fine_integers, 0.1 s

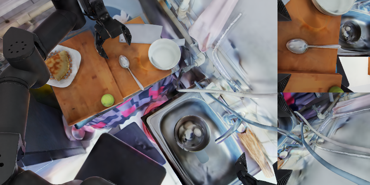R 374 -342 199, 78 21 -59, 27 -96 1, 103. L 479 286 66, -21 -45 -87, -91 41 0, 103. Camera 215 28 966, 17 10 -98, 52 -86 0
37393,-34229,19936,-26775,-3718,-13571,10300,47939,28649,6581,14510,-22534,3818,10300

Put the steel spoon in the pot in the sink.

37393,-34229,19936,-26775,-3718,-13571,10300,47960,28687,6605,14511,-22534,3819,10162
